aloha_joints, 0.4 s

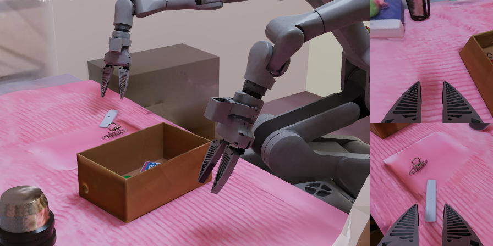R joints 16 -47 -63 -52 14 -18 70, 677 -302 88, 26 42 -87, 91 -40 9, 62. L joints -83 74 151 -80 -117 44 14, 590 562 145, 46 10 -88, 21 -98 -1, 53. Camera 1016 1764 833, -27 -88 -38, -96 29 0
[-1.450, 1.286, 2.635, -1.400, -2.040, 0.768, 0.240, 0.44, 0.282, -0.822, -1.098, -0.910, 0.238, -0.316, 1.230, 0.52]

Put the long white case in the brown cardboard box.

[-1.460, 1.283, 2.639, -1.399, -2.048, 0.763, 0.235, 0.45, 0.286, -0.819, -1.107, -0.902, 0.239, -0.310, 1.231, 0.53]
